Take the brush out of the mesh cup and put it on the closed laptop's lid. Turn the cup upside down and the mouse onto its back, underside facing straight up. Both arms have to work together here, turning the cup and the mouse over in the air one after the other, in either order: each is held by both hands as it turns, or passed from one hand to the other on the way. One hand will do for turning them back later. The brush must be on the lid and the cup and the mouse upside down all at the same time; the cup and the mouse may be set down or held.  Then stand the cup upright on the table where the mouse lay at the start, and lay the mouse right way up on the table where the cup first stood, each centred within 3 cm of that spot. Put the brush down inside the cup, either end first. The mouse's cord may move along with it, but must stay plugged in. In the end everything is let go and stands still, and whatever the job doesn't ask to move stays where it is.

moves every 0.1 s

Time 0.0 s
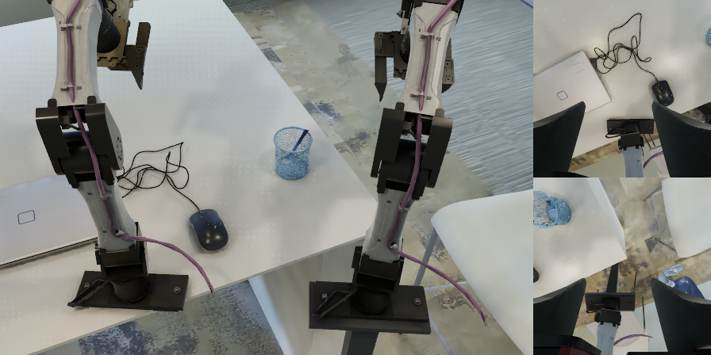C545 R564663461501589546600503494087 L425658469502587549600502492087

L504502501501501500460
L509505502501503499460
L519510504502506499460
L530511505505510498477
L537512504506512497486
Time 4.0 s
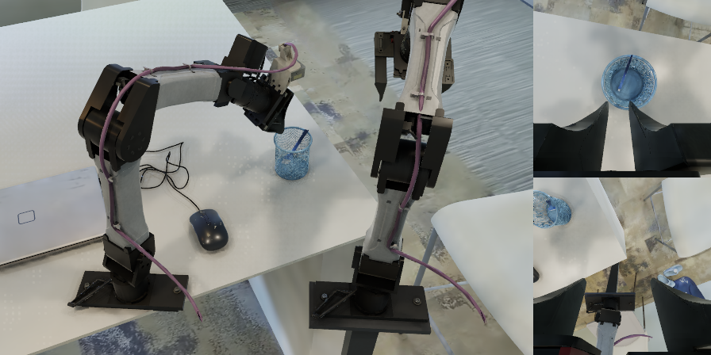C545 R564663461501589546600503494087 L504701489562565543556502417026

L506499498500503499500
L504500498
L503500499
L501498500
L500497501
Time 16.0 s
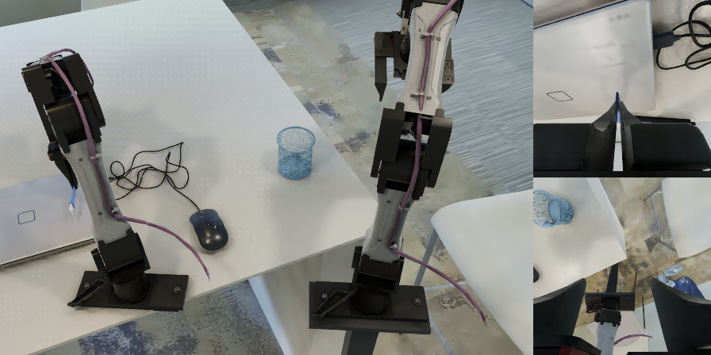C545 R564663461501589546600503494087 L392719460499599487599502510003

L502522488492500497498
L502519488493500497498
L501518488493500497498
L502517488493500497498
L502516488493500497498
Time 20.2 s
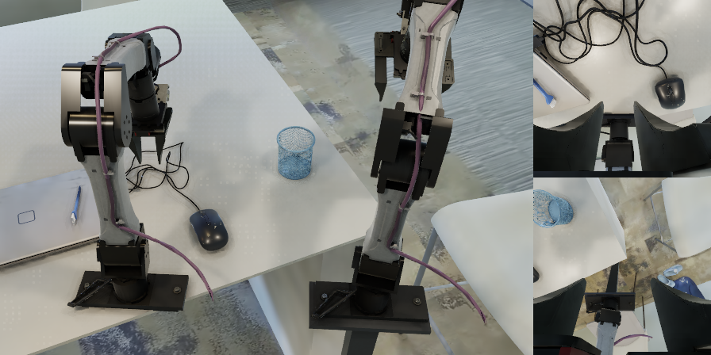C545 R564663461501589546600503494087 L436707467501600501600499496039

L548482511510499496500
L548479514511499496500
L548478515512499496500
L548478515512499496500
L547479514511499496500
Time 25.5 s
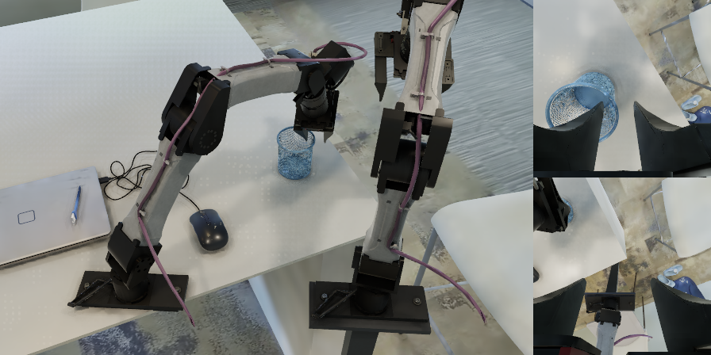C545 R564663461501589546600503494087 L525711491515585550597495478039

L495519493497501503500
L495513493497500503500
L495511494498500502500
L495510494498500502500
R498501500500500502500 L494510494498500503500
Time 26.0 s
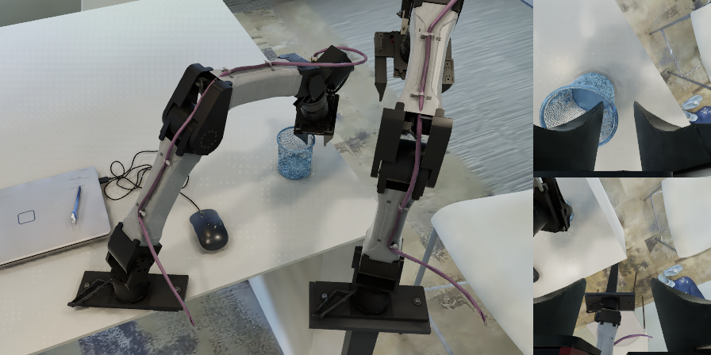C545 R564663461501589546600503494087 L525714490515586550597496478039

R496502501500500503500 L494509494498501503500
R491504502501500507500 L495507495498501502461
R486506502501500511500 L496504497499500501461
R480508504501500516500 L498500499499500500482
R477508504502501519500 L499500499499500500490
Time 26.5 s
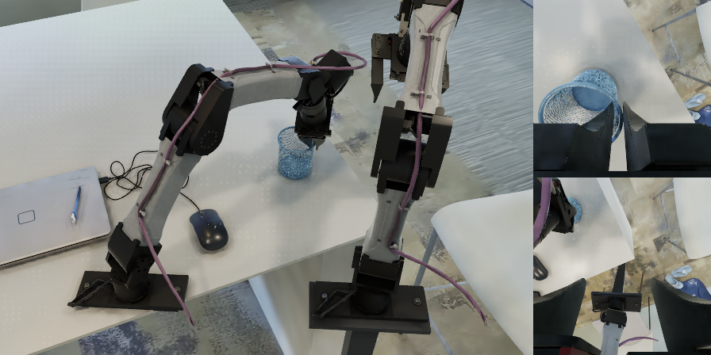C545 R561665462492589545599511494087 L524716489514586548598497478011

R474508505503501521500 L499500499499500500490
R472507503503501523500 L499500499500500500490
R471504502504501523500 L499494499
R471502502504501523500 L499489499
R470502502504501523500 L499475499
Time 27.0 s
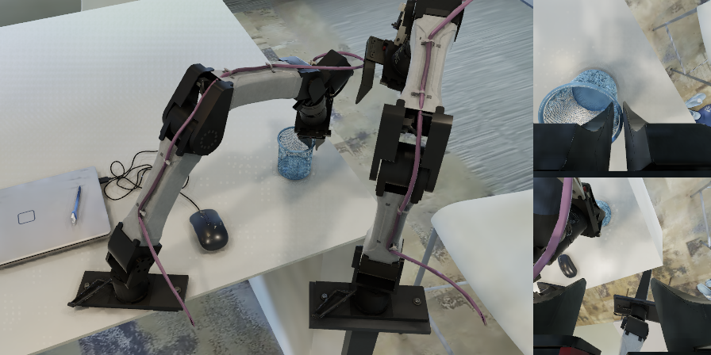C545 R552671464472584547593535493087 L523716488512588547598498478011

R470502503504501524500 L501460501
R471502502503501524500 L505448506503500494490
R471502501503501524500 L508443510504500490490
R471501501503501524500 L499453506502499485490
R470500500502501524500 L495456505501499479490
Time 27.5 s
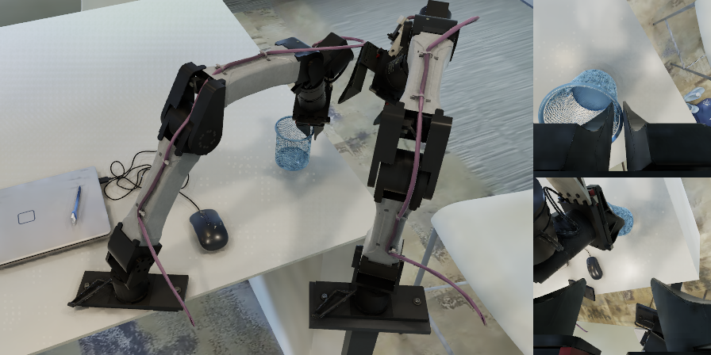C545 R542675466453572550581558493087 L522706487515588545597495478011

R471500500502501525500 L486458504500498474490
R470500500502501525500 L481459501499498471490
R470500499501500525500 L482463497498498470490
R470498498501500525500 L483466494496499471490
R470498497501499525500 L485468493496500471490
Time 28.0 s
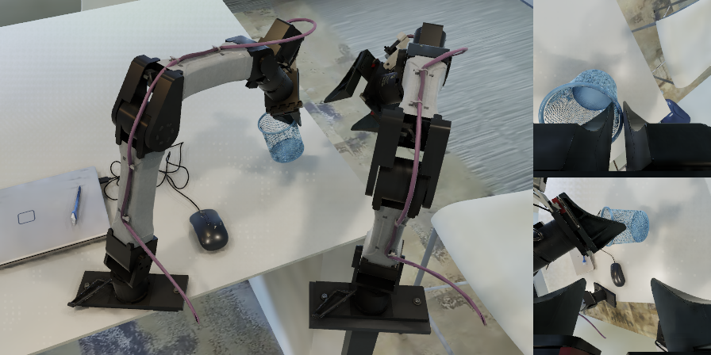C545 R535679469439558554566575494087 L513699489536581546593467484011

R468498496500499525500 L486467493496501470490
R468498495499498525500 L486466493496501470490
R468499494497498526500 L486464492496501469490
R469499493496498526500 L486464492497501469490
R470500492495498526500 L486465490497502469490
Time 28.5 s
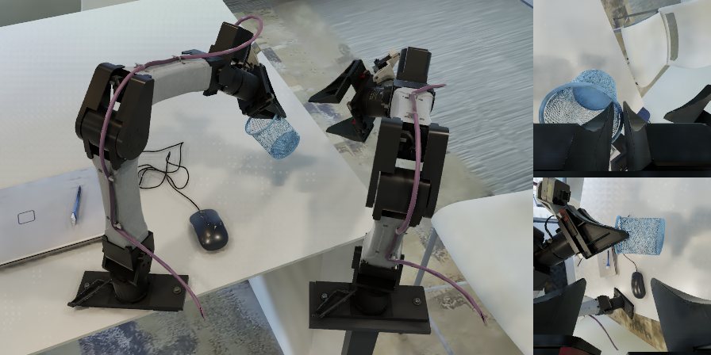C545 R523682472426534558542591502087 L504694489561564547575434491011

R471500491494498526500 L486465490496502470490
R472502490492498526500 L485465489496503470490
R473504490490497526500 L484464489496503470490
R474506491488497526500 L484464488496503470490
R477510492485497524500 L483464487496503470490
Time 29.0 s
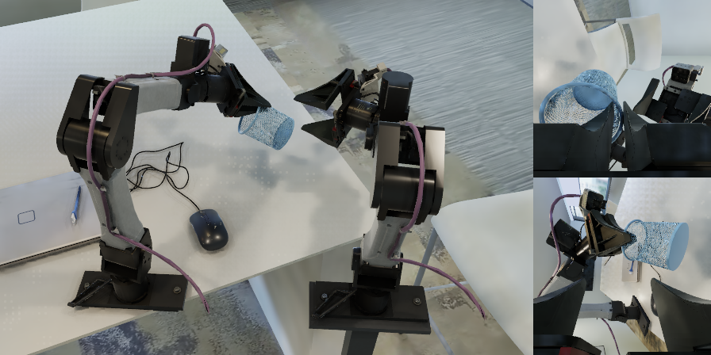C545 R513682473419506558516598513087 L496688489578539549548412495011

R480514494482498521500 L482465486495504470490
R486511496484499516500 L482467486494504472490
R492508499487500512500 L484471486493504475490
R496506500490501508500 L488474486494505479490
R498505500493501505500 L489476488494504482490
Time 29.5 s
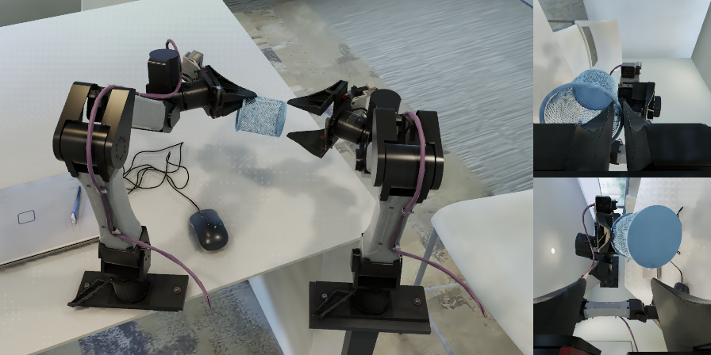C545 R508683472417499555500600503087 L490682488585515550520402497011

R498504500495501503500 L490480490495504485490
R499503500497500501500 L491484493495503488490
R499504500 L491486495495503489490
R499504500 L492490496496503491490
R499503500 L492492497496502491490
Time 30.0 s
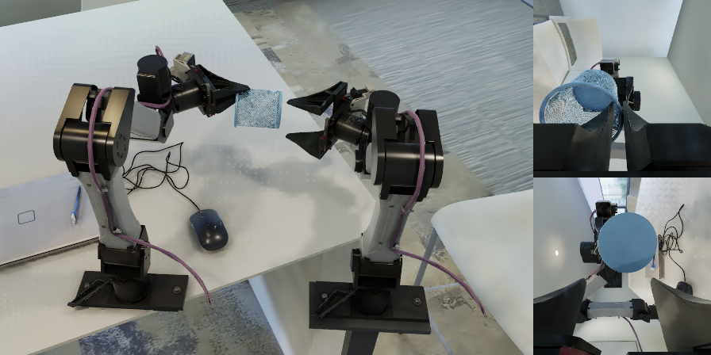C545 R508684472417499555498600499087 L487677486587501549502400499011

R499502499 L492494498496502492490
L493495499496502494490
L495496500497502496490
L497496499499502498490
L498496499
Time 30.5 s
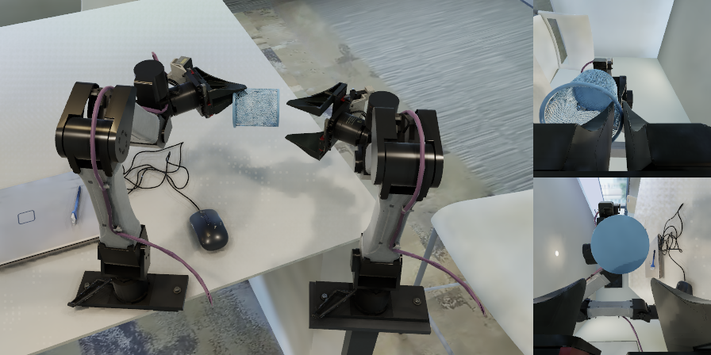C545 R508684471417499555498600498087 L486676486587498549496400503011

L498496499
L497496499
L498496500
L499497500
L500497500
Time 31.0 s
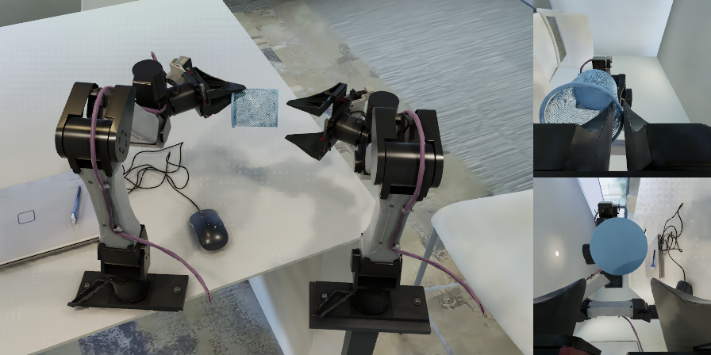C545 R508684471417499555498600498087 L485676485588498548496400503011

L500497501
L500497502
L500498502
L500498502
L500497502
L500497501
L500497501
L500498501
L500498501
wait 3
R496499504
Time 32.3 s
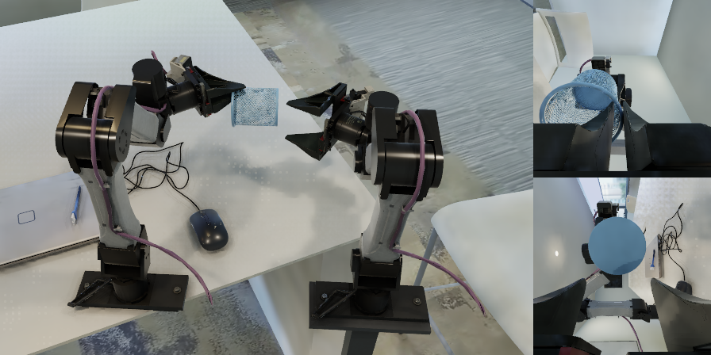C545 R508684471417499555498600498087 L485676486588497547496400502011

R491499508500499501500
R484498516500498501500
R479497524499498501500
R477494530
R477493531
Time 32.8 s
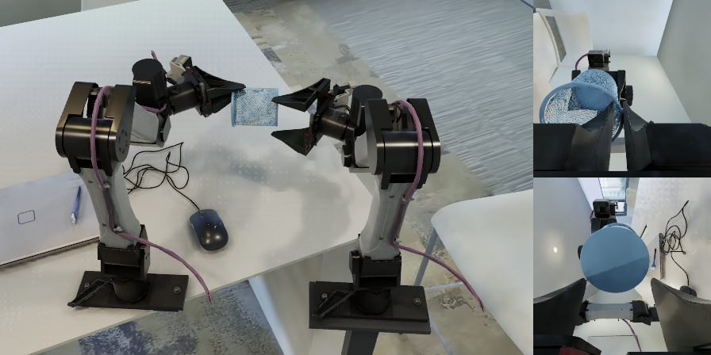C545 R500685475414500552498600498087 L485676486588497547496400502011

R483496527
R489497523500503501500
R495497517
R498496513
R500496511
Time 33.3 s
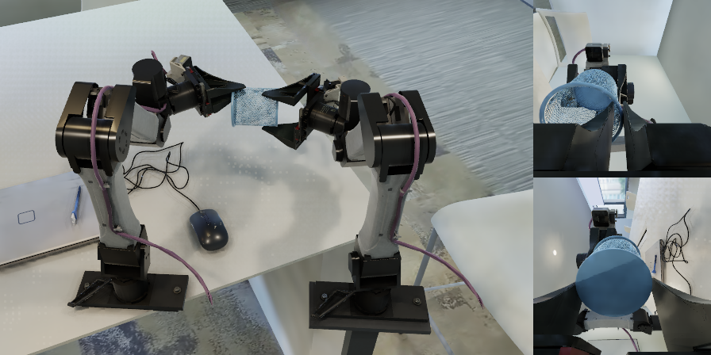C545 R495685480415500553499600498087 L485676486588497547496400502011

R500496510
R500496509
R500496509
R500497507500500501460
R500498504500500501460
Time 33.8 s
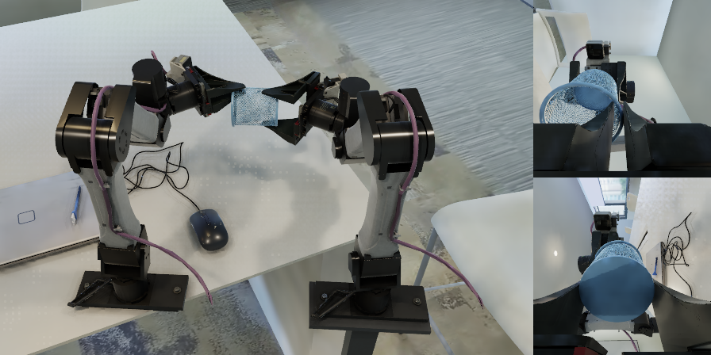C545 R495684482415499553498600498080 L485676486588497548496400502011

R500499502500500501460
R500499501500500501460
R501499501499500501460
L500500499500500500530
L500500499500500500530
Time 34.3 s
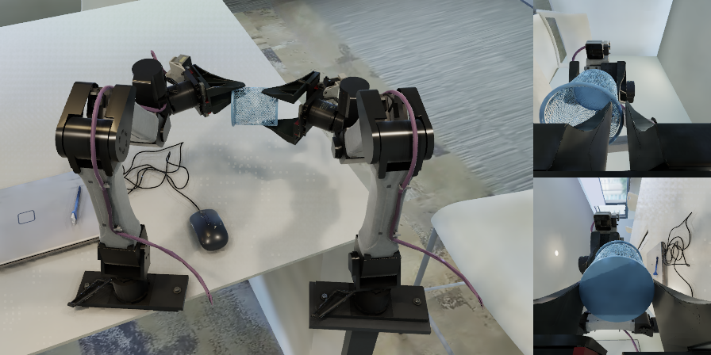C545 R495684482415499553497600497080 L485676486588497548496400502028

L500500499499500500522
hold
hold
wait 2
L495500500
L490499500
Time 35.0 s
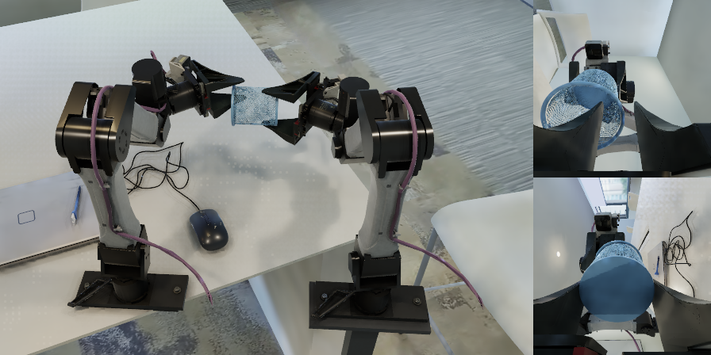C545 R495684482415499553497600496080 L485676486588497548496400502039

L478499499
L470499497
R500501499502499497490 L470503491499503505540
R500502498503499494490 L476506485497505509540
R501505496504497488490 L486508478499506515529
